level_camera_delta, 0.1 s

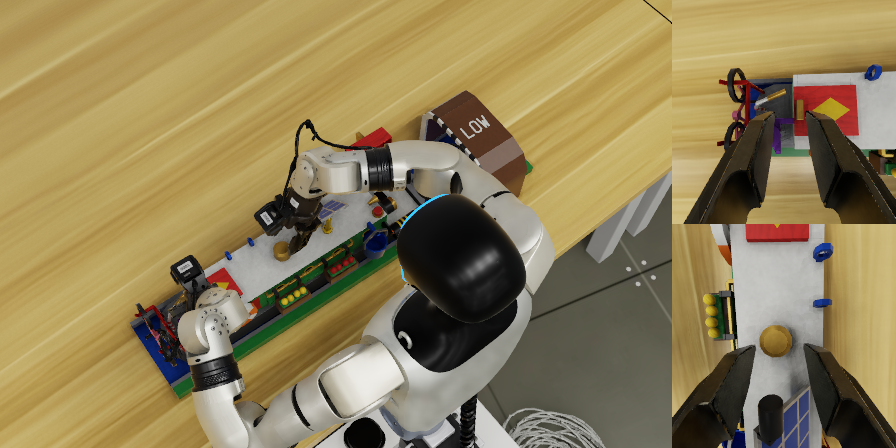R -80 1422 725, -31 92 -22, -57 0 82, 39. L -213 1404 618, -34 81 48, 82 1 57, 24. Camera 1554, 0 88 47, 100 0 0

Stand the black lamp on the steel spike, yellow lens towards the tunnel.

R524481511504497503515 L500500500500500500499
